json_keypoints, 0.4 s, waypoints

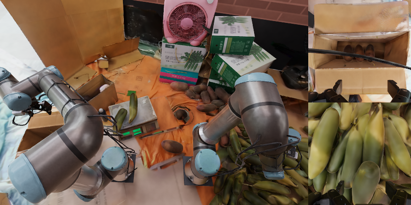R 84 -649 203, -8 -17 -98, -88 48 -1, 81. L 209 652 421, -1 0 -100, -18 98 0, 88. Camera -195 43 1211, 54 0 -84, 4 -100 2
{"right": {"points": [94.1, -629.2, 320.4, 128.3, -673.5, 202.9, 39.8, -624.8, 202.2]}, "left": {"points": [210.0, 652.4, 540.7, 200.0, 705.3, 420.7, 218.8, 599.3, 420.7]}}

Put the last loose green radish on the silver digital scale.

{"right": {"points": [126.2, -596.9, 294.3, 132.9, -664.1, 182.9, 58.9, -595.0, 182.8]}, "left": {"points": [209.9, 652.5, 540.6, 199.9, 705.4, 420.6, 218.7, 599.4, 420.6]}}
